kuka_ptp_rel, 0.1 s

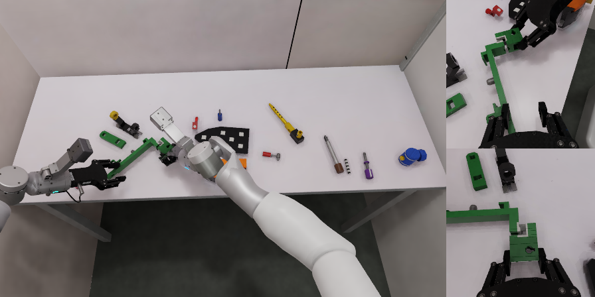R joints 56 -7 -63 -48 47 41 -2, 576 169 45, 48 51 -71, 72 -69 0, 37. L joints -45 64 62 -68 -46 1 -53, 498 305 65, 40 -69 -61, -87 -50 0, 42. Camera 147 -7 867, 47 1 -88, 0 -100 -1

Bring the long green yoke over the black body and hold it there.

R: PTP_REL {A1 0.04, A2 -0.11, A3 -0.03, A4 0.26, A5 -0.03, A6 -0.16, A7 0.08}
R: GRIP(0.0)
L: GRIP(42.0)
